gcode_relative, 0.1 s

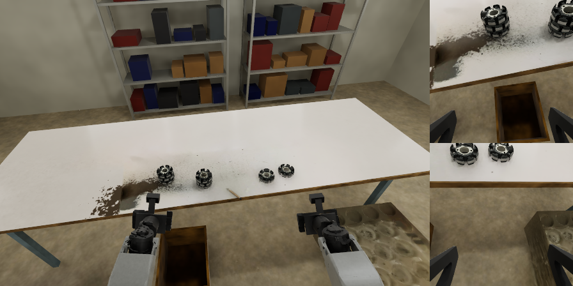R 596 -294 168, 78 -10 -62, 0 -99 17, 89. L 602 303 187, 80 10 -59, 0 -99 -16, 89. Base. Camera 157 55 912, 76 2 -65, 0 -100 -3

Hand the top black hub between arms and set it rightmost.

M100 (base) 5.1 0.0 0.0
